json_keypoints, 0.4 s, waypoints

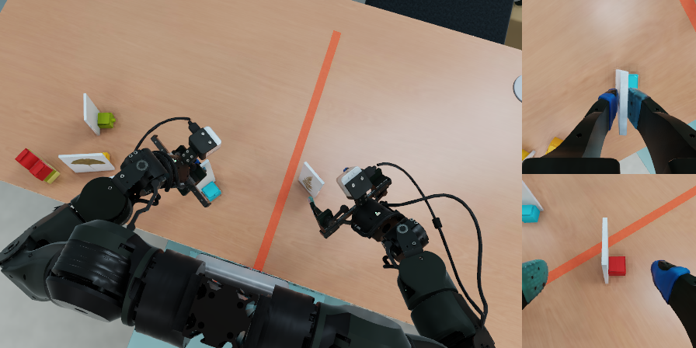R 275 -94 141, 43 70 -57, 84 -55 -5, 87. L 230 163 137, 37 -22 -90, -54 -84 -2, 5. Camera 21 -35 1050, 25 8 -96, 31 -95 0
{"right": {"points": [224.3, -178.7, 209.3, 230.5, -64.9, 143.8, 320.1, -123.4, 138.4]}, "left": {"points": [185.2, 188.9, 244.8, 223.4, 152.5, 136.3, 236.8, 173.2, 136.9]}}

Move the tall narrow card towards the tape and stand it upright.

{"right": {"points": [224.3, -178.6, 209.4, 230.2, -64.8, 143.7, 320.3, -123.6, 138.3]}, "left": {"points": [184.6, 189.0, 243.9, 214.9, 140.3, 135.2, 244.2, 185.4, 136.4]}}
